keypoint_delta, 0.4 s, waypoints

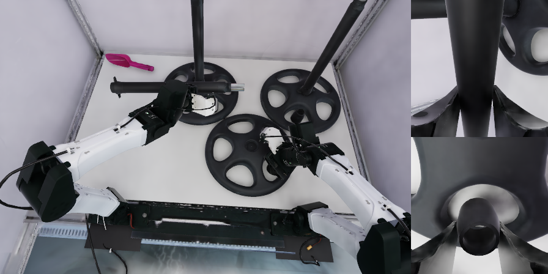R 251 772 283, -37 88 30, 65 2 76, 47. L -84 603 496, 28 42 86, 3 90 -44, 37. Camera 825, 0 89 46, 100 0 0

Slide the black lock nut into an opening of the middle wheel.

R499516504529500537471498470 L500500500499467516501533484
